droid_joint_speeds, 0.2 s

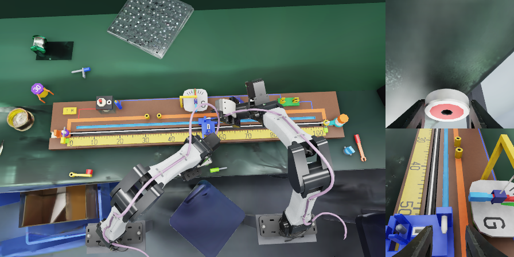R joints 13 118 76 -20 -57 -63, 400 -69 111, 6 87 -49, 100 -2 9, 27. L joints -51 123 85 -68 -3 13, 214 58 29, -12 25 -96, -90 -43 1, 35. Camera 81 24 1084, 27 -1 -96, -5 -100 0

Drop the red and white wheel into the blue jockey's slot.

[0.00, 0.00, 0.00, 0.00, 0.00, 0.00, 0.69, 0.01, -0.01, -0.02, 0.02, 0.00, 0.01, 1.00]
